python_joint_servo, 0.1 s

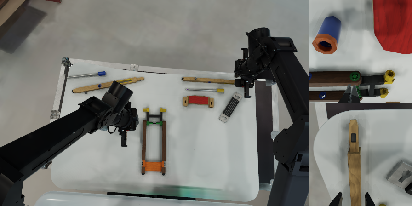R joints 2 145 123 -63 0 92, 498 -281 34, 1 0 -100, -100 0 -1, 24. L joints -28 114 66 -28 16 -122, 317 70 46, 1 -37 -93, 100 4 0, 0. Camera 226 3 759, 22 1 -98, 7 -100 0
right.servo_j([0.034, 2.533, 2.140, -1.105, -0.004, 1.612])
right.gripper.move(0.024)
left.servo_j([-0.496, 1.994, 1.147, -0.482, 0.286, -2.130])
left.gripper.move(0.000)

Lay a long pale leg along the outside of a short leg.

right.servo_j([0.034, 2.559, 2.137, -1.088, -0.005, 1.607])
right.gripper.move(0.025)
